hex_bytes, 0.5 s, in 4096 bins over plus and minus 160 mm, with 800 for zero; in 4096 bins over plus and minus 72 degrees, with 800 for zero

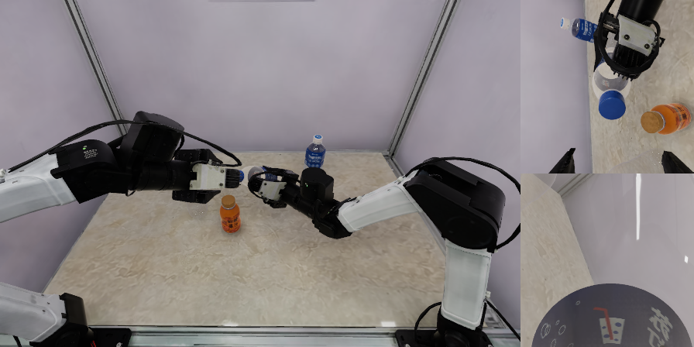R 5 475 544, -70 7 71, 37 -82 44, 56. L -102 367 424, 55 58 61, -8 76 -65, 60. Camera 652, 0 65 76, 100 1 0

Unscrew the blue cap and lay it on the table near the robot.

8067FB80680B8017FE8437DE7E0A388008008005F9
